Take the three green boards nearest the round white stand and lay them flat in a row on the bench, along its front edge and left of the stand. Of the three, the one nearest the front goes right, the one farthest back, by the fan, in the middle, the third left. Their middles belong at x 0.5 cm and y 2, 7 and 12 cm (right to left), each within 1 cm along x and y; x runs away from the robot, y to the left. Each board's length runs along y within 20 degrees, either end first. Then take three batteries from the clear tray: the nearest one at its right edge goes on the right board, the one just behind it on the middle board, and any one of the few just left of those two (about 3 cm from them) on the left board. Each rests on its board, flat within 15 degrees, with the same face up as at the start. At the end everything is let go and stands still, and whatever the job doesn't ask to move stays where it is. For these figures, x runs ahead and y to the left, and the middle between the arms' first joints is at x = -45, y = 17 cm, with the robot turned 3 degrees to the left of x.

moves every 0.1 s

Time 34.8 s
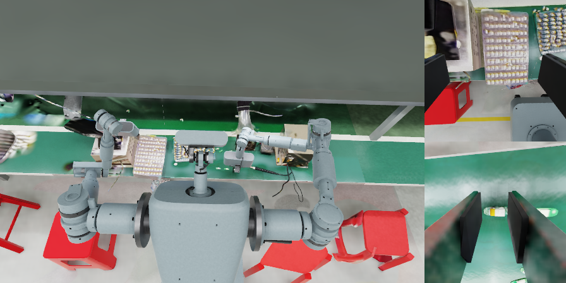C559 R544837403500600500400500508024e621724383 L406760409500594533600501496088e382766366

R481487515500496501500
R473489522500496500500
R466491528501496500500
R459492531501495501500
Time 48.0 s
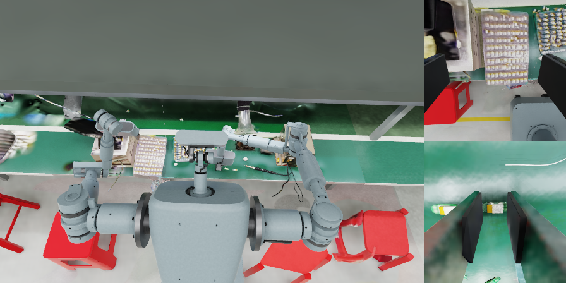C559 R519840406499600501400499508024e600734384 L406760409500594533600501496088e382766366

hold
hold
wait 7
R500496500499500499500
R500491500
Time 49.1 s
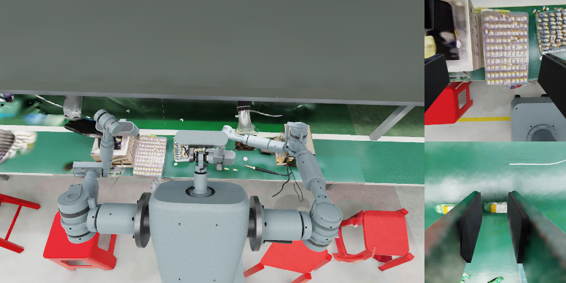C559 R520840407500600500400500509024e600734384 L406760409500594533600501496088e382766366

R501485502500499500540
R503481504500499500540
R511479512500500500540
R517479518500499500526
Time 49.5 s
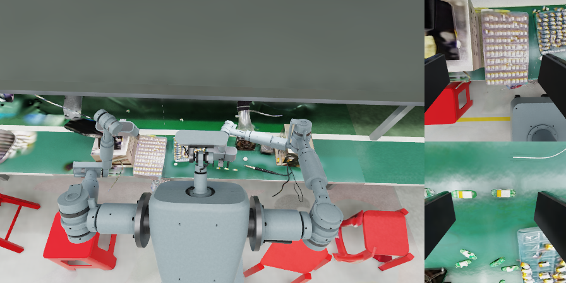C559 R523832409500600500400500507082e602729385 L406760409500594533600501496088e382766366

R514484515500499500511
R509488510
R504494505
R501499502
